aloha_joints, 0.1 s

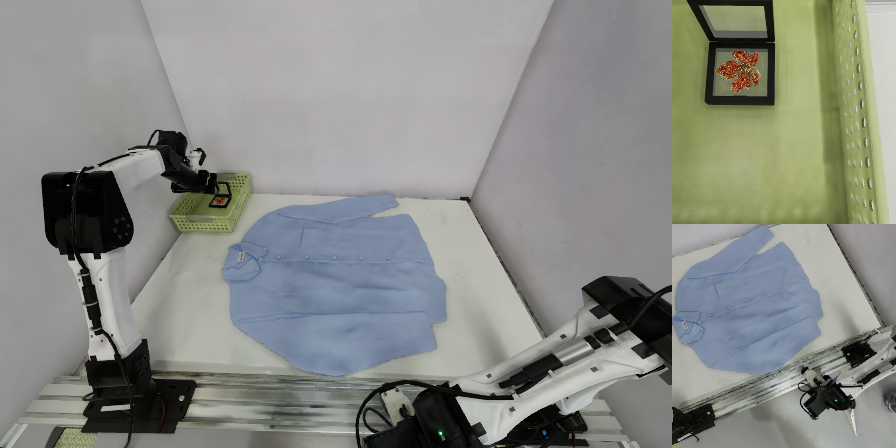R joints 107 99 56 -48 0 88, -86 -134 13, 0 0 -100, -34 94 0, 55. L joints 5 120 107 -38 5 4, 554 444 156, 63 -1 -78, -2 -100 0, 83. Camera -172 4 652, 75 1 -66, 2 -100 2
[0.089, 2.098, 1.868, -0.665, 0.088, 0.077, 0.88, 1.876, 1.720, 0.974, -0.833, -0.009, 1.535, 0.59]

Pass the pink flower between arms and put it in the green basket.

[0.081, 2.070, 1.867, -0.700, 0.109, 0.061, 0.89, 1.872, 1.699, 1.007, -0.887, -0.010, 1.530, 0.54]
